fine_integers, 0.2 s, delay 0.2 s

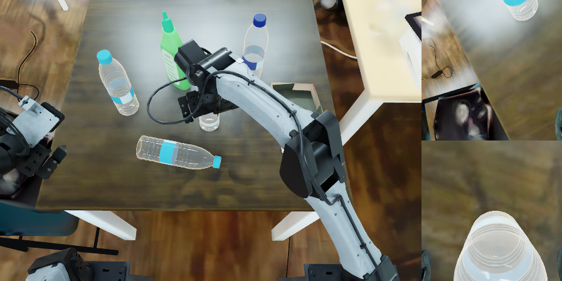R 419 27 57, 22 8 -97, 34 -94 0, 98. L 268 368 207, 68 5 -73, -44 -77 -47, 98. Camera -3 7 749, 43 1 -90, 1 -100 -1
41887,2715,5707,-30351,-5357,-3623,9820,26780,36764,20669,-25228,8887,-9690,9813

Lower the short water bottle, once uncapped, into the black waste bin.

41870,2718,5680,-30346,-5355,-3635,7836,26796,36750,20656,-25238,8868,-9670,9817
